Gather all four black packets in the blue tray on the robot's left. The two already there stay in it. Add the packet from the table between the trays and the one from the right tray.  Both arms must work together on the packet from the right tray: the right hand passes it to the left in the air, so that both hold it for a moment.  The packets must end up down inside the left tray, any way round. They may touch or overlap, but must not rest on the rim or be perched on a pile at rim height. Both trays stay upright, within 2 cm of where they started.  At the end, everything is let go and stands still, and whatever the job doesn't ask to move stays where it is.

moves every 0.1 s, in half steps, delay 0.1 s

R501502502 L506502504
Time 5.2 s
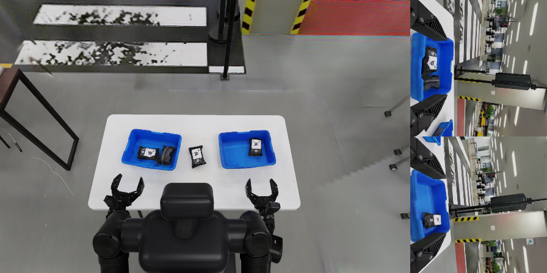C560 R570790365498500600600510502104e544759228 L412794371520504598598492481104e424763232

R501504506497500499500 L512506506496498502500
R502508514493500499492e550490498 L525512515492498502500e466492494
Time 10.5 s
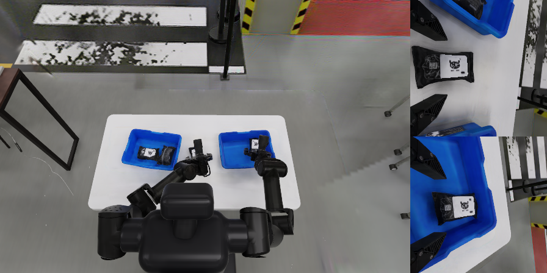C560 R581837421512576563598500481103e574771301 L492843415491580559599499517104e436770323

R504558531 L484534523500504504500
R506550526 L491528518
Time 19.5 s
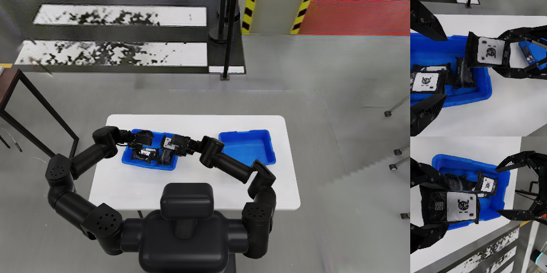C560 R460812415443571540524468592064e560755336 L431811413545587521481532407104e370723328

R489506496512496497490 L565470498507502481500
R491508495508496498490 L559486503507502486500e507522501
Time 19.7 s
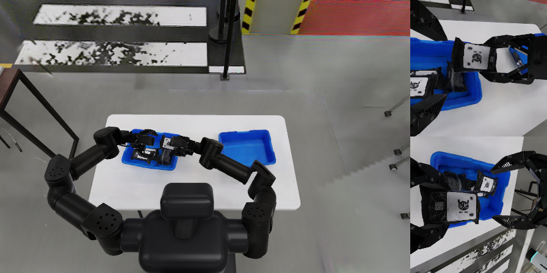C560 R459813416443570543522463590064e560755336 L438808413550583524483536409104e369723327

R491504495506496499490 L555506505506502488500e514528507
R496506497 L549530510503502492500
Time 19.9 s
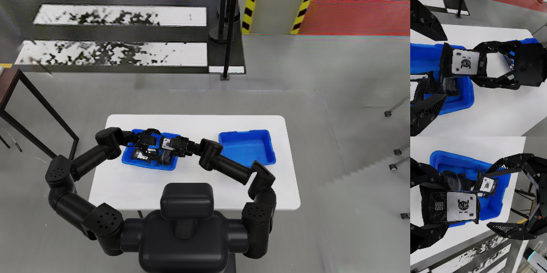C560 R459813416442569544521461590064e560755336 L444807414554580525484540410104e370725328

R498504496 L537542513
R499504498 L526540512
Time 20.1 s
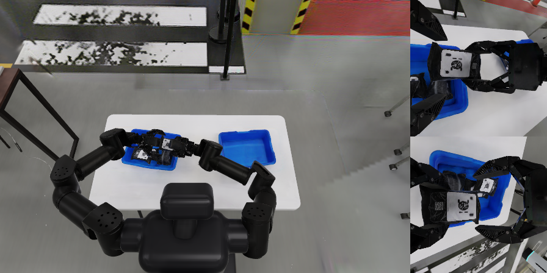C560 R458813415442569544520460589064e560755336 L449809415556578526484541410104e373728329

R499504498 L519532507
R499504498 L511520504498500501460
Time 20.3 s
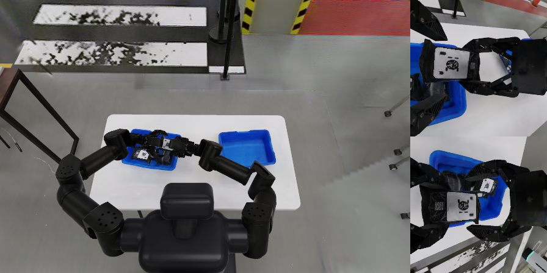C560 R458813415442569544520460589064e560755335 L451813416556578526484541410104e375730331

L505512502498500501460
R499500498 L500506500500500500460
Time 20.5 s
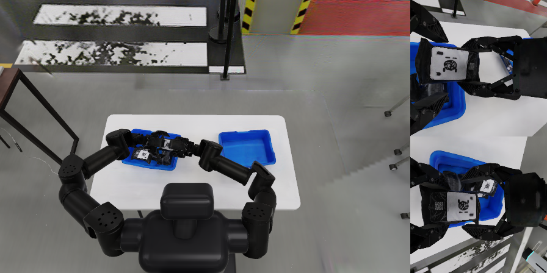C560 R458813415442569544520460589064e560756335 L452814417556579525484541410090e376731332

L499504498500500500460
R498492501 L500504496500500500460
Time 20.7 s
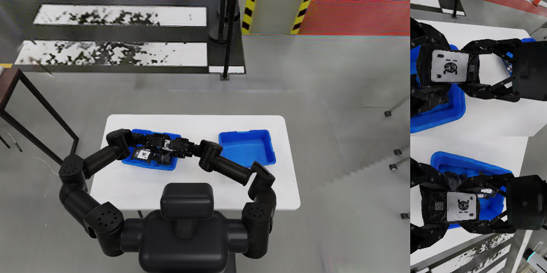C560 R459814415443569544520460589064e560756335 L452814417556578526484541410066e377731332

R496492502 L499506498498500501460
R496492502 L499506498498500501460
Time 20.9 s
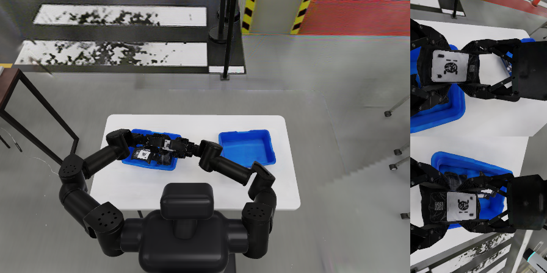C560 R459814415443569544520460589065e560756335 L452814417557578526484541410065e376731332

R496492502 L499506498498500501460
R496492502 L496504497
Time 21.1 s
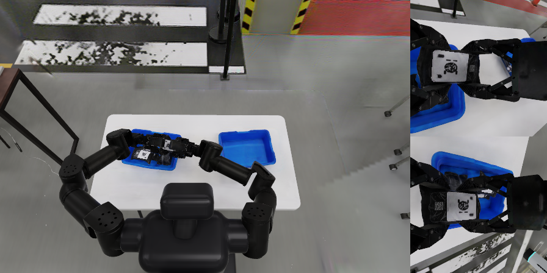C560 R459814415443570544520460589065e560756335 L452814417557578525484541410065e377731333

R496492502 L496504497
R496492502501500502540 L499504498
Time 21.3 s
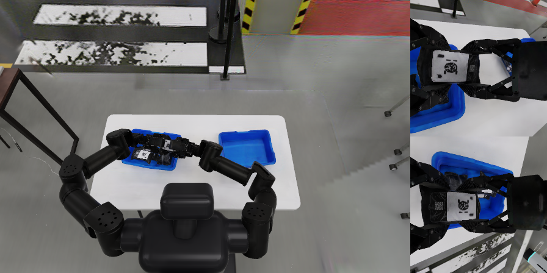C560 R459814415443570544520460589065e560756335 L452814417557578525484541410065e377731333

R498492501501500502540 L499504498
R504484500502500499535 L489494501
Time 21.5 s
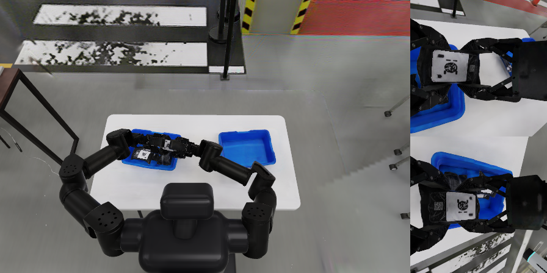C560 R458813415442569544520460589077e560756335 L452815417556579525484540410064e377731332

R519490498498502496517 L487478506
R532464493 L473452517
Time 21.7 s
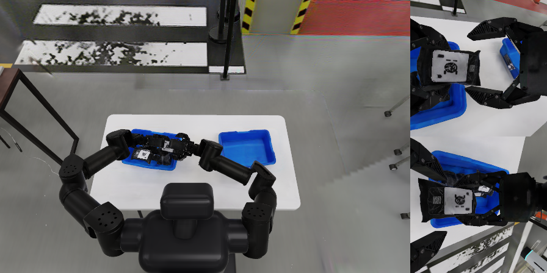C560 R458810415442568544520459589102e561755335 L451815416556580524483539409064e376730332

R542444491 L466432521
R537450494 L470438521
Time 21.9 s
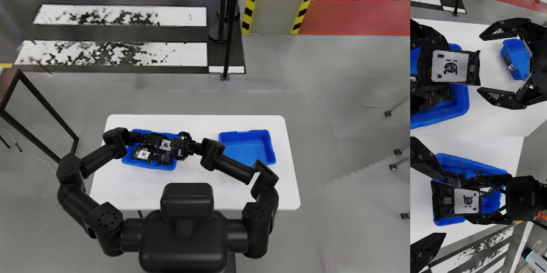C560 R461806414442569544520460589104e563754335 L447811417555580524483539409064e375729331

R523468493 L484454517
R514492493 L497474508
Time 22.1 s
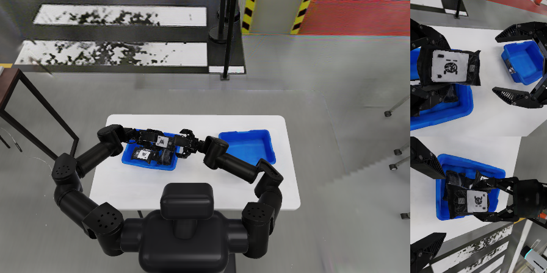C560 R464800414442568545521459589104e567752336 L444806419555580524484539409064e373727331

R510504497 L502484508e497504495
R507512497 L504490505e498506496
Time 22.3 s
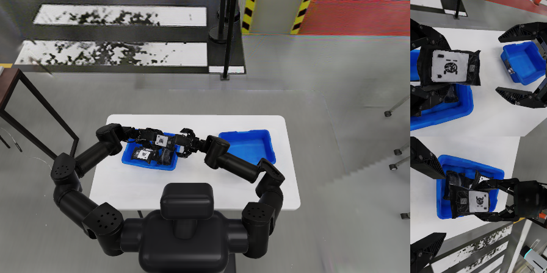C560 R465798414442568545520459589104e567751336 L443805419556579524483539410064e373726330

R507514497 L504492503
R507514497 L504492503
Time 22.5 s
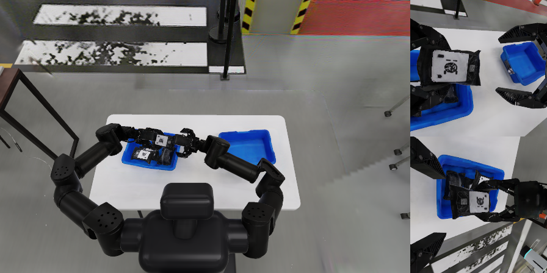C560 R465798414442568545520459589104e567751336 L443805419556579524484539410064e373727330

R507512497 L504492505
R507512497 L504494503
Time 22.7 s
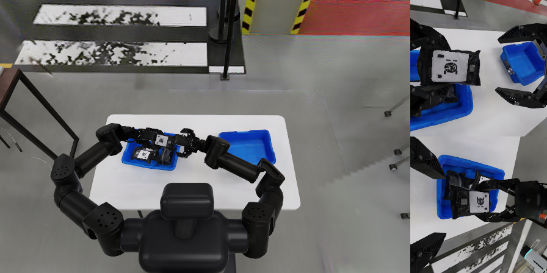C560 R465798414442568545520459589104e567751336 L444804419556579524484539410064e373727330

R504508498 L504494503
R501506497 L501496502
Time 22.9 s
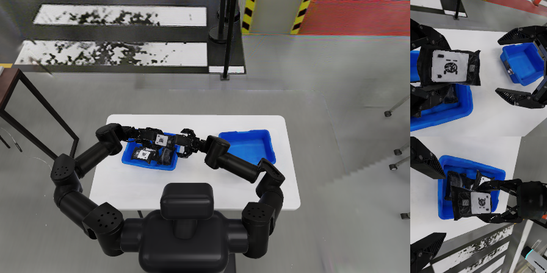C560 R465799414443569544521459589104e568751336 L444804419556579525484540410064e373727330

hold
hold
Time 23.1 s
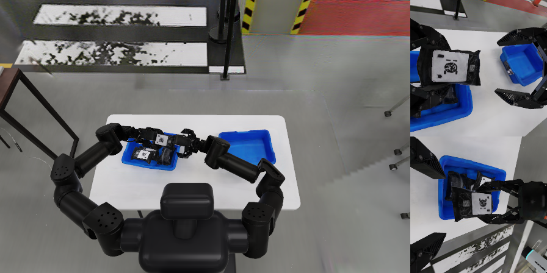C560 R466799414443569544521460589104e568751335 L444804419556579525484540410064e373727330

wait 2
L495506504504500503490
L489512510504500505490
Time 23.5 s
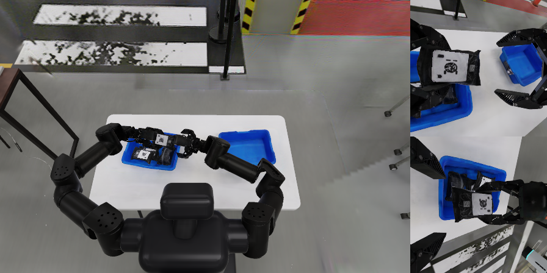C560 R466800414443569544521460589104e568751335 L444804420556579525484540410064e373727330

L476528516505502511490
L467540524509502518490
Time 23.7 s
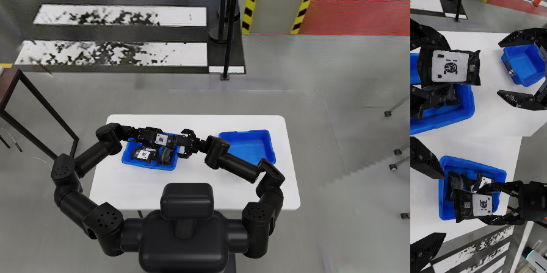C560 R466800414443569544521460589104e568751335 L442805421554580527482542411064e373727331

L463546529511500519490
L461546530511502519490
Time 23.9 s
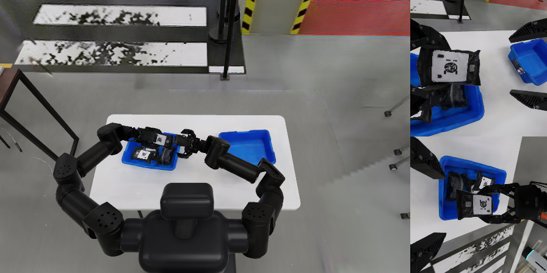C560 R466800414443569544521460589104e568751335 L439809424549582529479544413064e375728332

L458548529511502519490
L458548529511500519490
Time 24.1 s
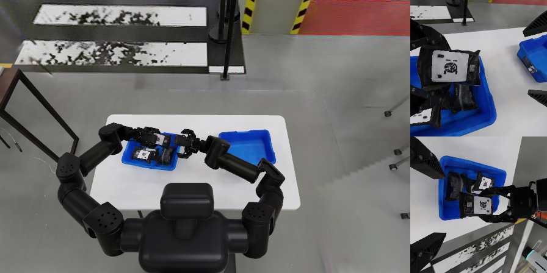C560 R466800413443569544520460589104e568751335 L435813428544584533475547415064e376729333

L457550527510500517490
L458552529512500516490
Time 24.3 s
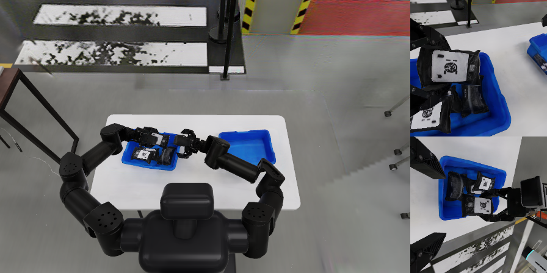C560 R466800413443569544520460589104e568751335 L431817431539585537472549417064e378730334

L457552527513500518490
L460552523512500516490
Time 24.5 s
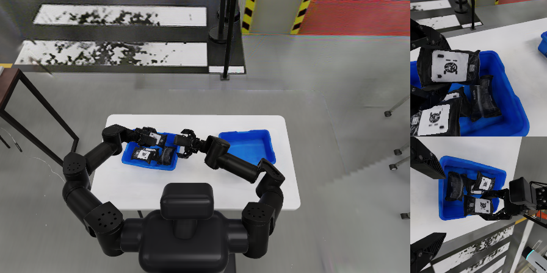C560 R466800413443569544520460589104e568751335 L427822435534585541469551420064e380731335

L467554520510500513490
L473560513507500510490
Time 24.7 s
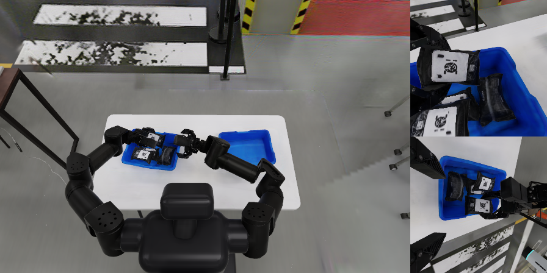C560 R466800413443569544520460589104e568751335 L423826438529584546466554423064e382733336

L485560505503500505490
L490558498
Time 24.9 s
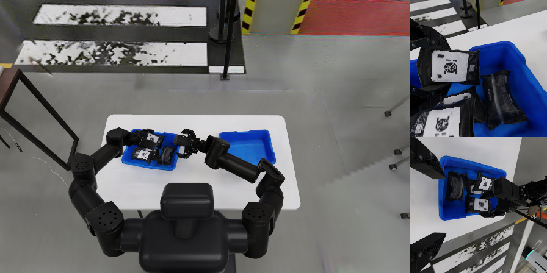C560 R466800413443569544520460589104e568751335 L422832439527584548465555424064e385736337

L494544496499500503520e525530501
L494530496499500503520e517522499
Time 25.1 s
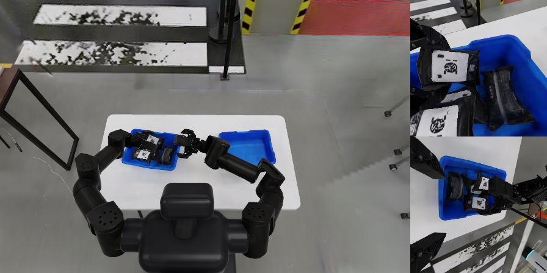C560 R466800413443569544520460589104e568751335 L421836439527584548464555424065e388738338

L496516497498498501518
L496508497498500501508
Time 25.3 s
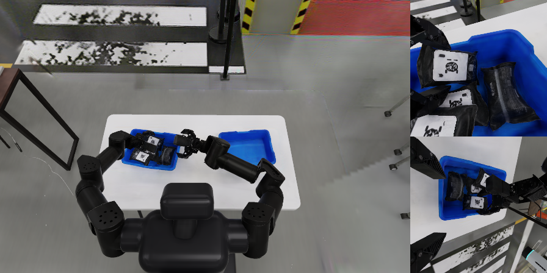C560 R466800413443569544520460589104e568751335 L421839439526584548464554424079e389740338

L497494495
L495482494
